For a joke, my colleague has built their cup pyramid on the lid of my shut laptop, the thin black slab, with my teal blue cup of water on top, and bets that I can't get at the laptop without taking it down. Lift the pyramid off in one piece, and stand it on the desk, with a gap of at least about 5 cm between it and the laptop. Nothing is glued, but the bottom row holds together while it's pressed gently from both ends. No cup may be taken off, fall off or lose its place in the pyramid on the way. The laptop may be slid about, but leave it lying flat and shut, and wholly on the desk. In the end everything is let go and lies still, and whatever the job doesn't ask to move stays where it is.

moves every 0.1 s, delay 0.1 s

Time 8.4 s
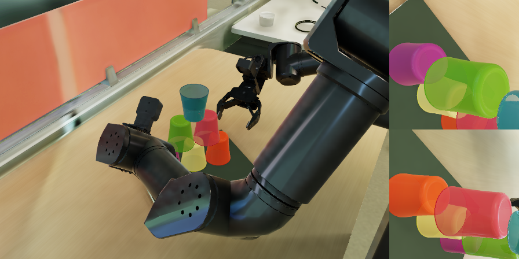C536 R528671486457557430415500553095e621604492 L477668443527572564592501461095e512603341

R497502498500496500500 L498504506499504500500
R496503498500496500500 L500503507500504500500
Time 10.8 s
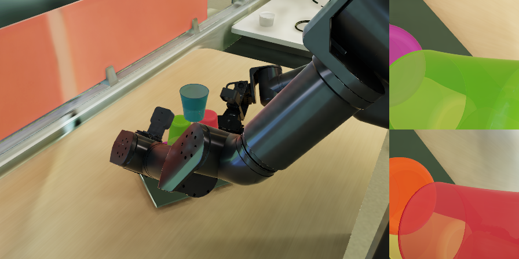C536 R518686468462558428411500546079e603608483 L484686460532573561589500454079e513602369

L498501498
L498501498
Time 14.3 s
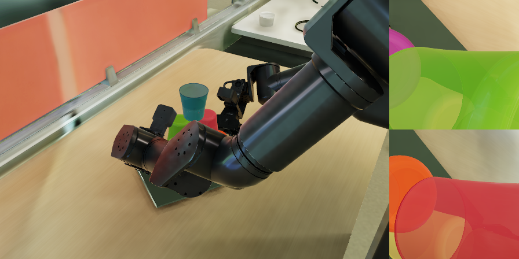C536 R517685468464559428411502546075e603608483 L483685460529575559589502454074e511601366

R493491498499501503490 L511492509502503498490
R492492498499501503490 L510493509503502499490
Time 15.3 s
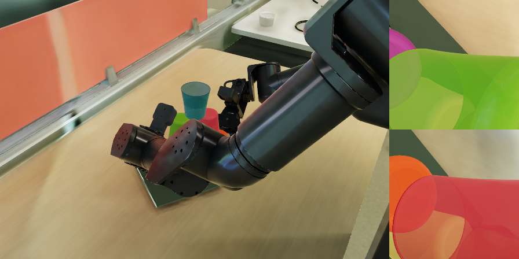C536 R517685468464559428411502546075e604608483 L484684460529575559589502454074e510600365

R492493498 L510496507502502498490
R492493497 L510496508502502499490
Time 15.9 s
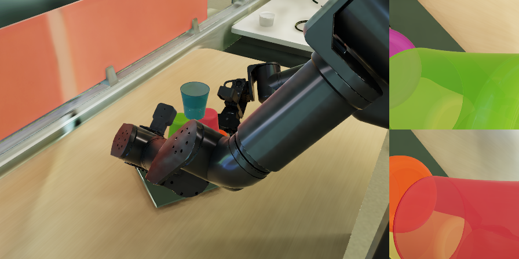C536 R517684468464559428411502546075e604608483 L484684460529575560589502454074e510600365

R492494498 L510495508502502498490
R492493498 L510495509
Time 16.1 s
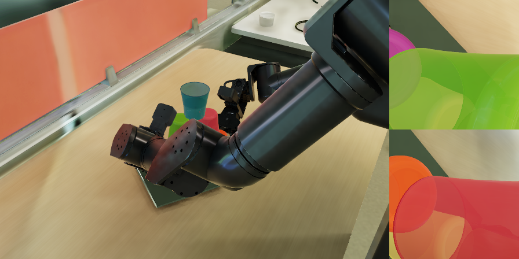C536 R517684468464559428411502546075e604608483 L484684460529575559589502454074e510600365

R492493498 L510495509
R493492496 L512494507502502499490
R494491494 L514493506502502499490
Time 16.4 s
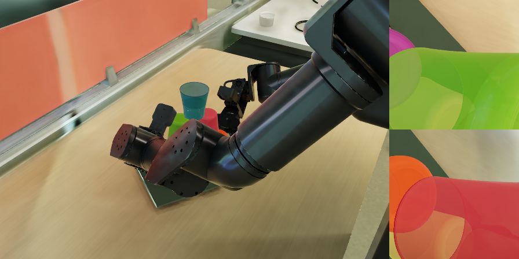C536 R517684468464559428411502546075e604608483 L484684460529575559589502454074e510600365

R496490490 L517493501502503498490
R498489486499500503490 L519492498502503498490
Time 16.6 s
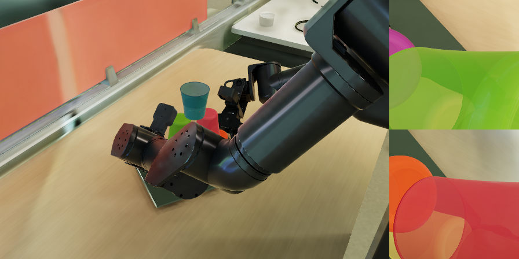C536 R517684467464559428411502546075e606608483 L484684459529575559589502454074e510601363

R501489482499500503490 L522492492502503498490
R503490479500501503490 L524493489502503498490
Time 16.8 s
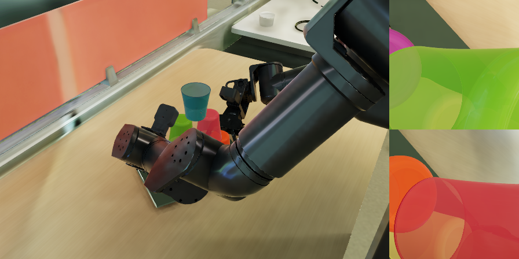C536 R519683464464559428411502546075e609609483 L485683457529575559589502454074e510601359

R505492475 L527495485502502497490
R507493473 L528495483502502497490
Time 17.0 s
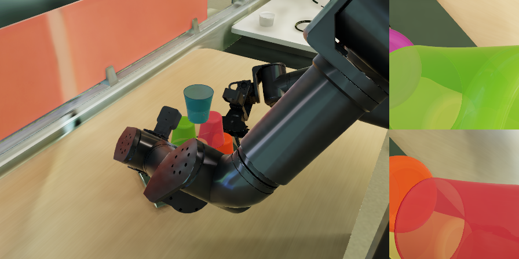C536 R520682460464559428411502546075e614610482 L487683453529575559589502454074e510602353

R509494470 L530496480503503497490
R510494469 L531496479503503497490
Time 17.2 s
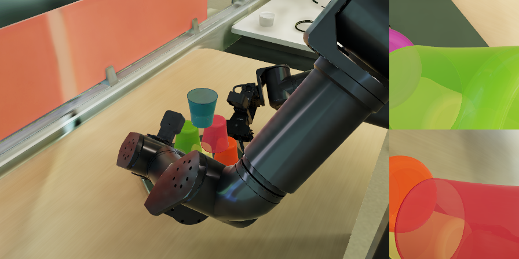C536 R523682455463560428411501546075e618610480 L490683447529575559589502454074e511603346

R511494467 L532496477502503497490
R511494467 L532495477502502498490
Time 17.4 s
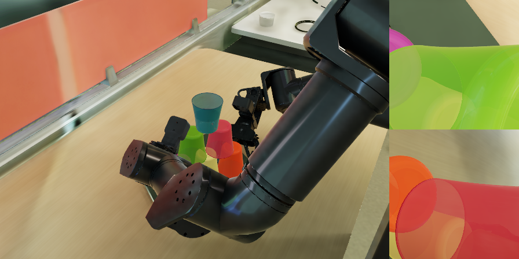C536 R526682449463560429411501546075e623611478 L493683441529575559589502454074e512602340

R512494466 L532496477502502498490
R512494466 L532496476502503497490
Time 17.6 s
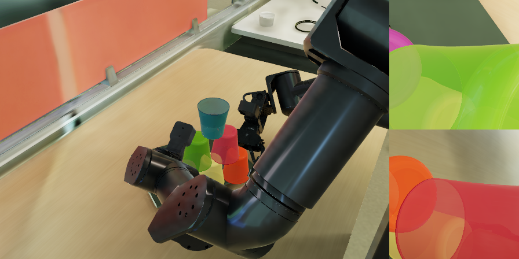C536 R530682443463560429411501547075e627611477 L497683435529575559589503454074e514602333

R511494466 L531496477502503497490
R511494468 L531495477502502497490
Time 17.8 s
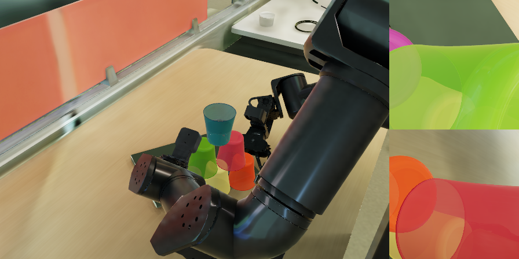C536 R533682437463560429411501546075e631611474 L500683429529575559589503454074e515600327

R510494469 L530495479502502497490
R509494470 L529495480502502497490
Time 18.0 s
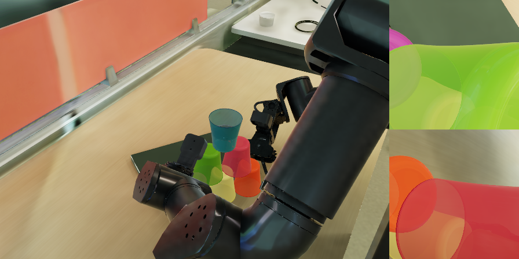C536 R536682431463559429411501546075e634611472 L503683423529575559589502454074e516598321

R507497474 L527498483503502497490
R506500476 L526501486503503497490
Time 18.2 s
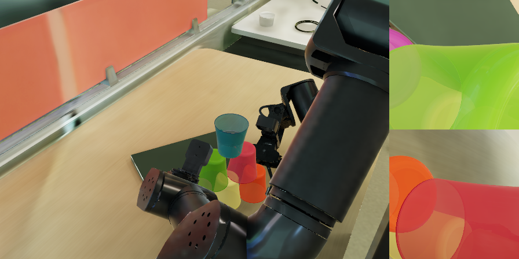C536 R539682427463560429411501546075e637611471 L506683418529575559589502454074e518597317

R501499484 L521500495502502497490
R499499487 L518502497502502497490
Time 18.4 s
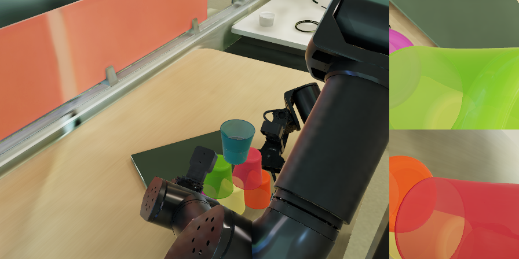C536 R541684423463560429411501546075e638611469 L508684415529575559589502454074e518596314

R498500487 L518503498502502497490
R498500487 L518503498502502497490
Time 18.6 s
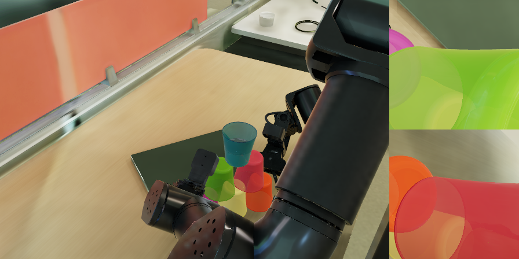C536 R542685421463560429411501546075e638611468 L509685413529575560589502454074e519595313

R496500490 L516503501502502498490
R495501492498501502490 L515503502502502498490
